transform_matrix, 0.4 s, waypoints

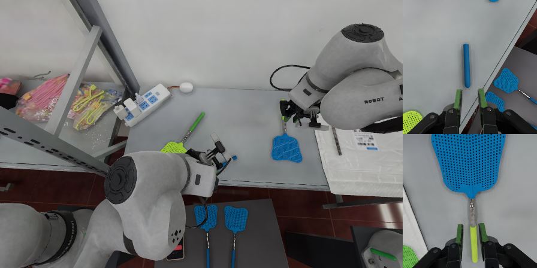R 418 -213 58, 0 0 -100, 6 100 0, 27. L 209 66 82, 29 -41 -87, -82 -58 0, 27. Camera 66 71 654, 42 6 -91, 7 -100 -3
right matrix: -0.998 0.055 0.002 0.418 0.055 0.998 -0.003 -0.213 -0.002 -0.003 -1.000 0.058; gripper: 0.027
left matrix: 0.501 -0.816 0.290 0.209 -0.707 -0.579 -0.407 0.066 0.500 -0.001 -0.866 0.082; gripper: 0.027

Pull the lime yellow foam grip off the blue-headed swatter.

right matrix: -0.999 0.048 0.001 0.416 0.048 0.999 0.004 -0.209 -0.001 0.004 -1.000 0.013
left matrix: 0.501 -0.815 0.291 0.209 -0.705 -0.579 -0.409 0.066 0.502 0.000 -0.865 0.082
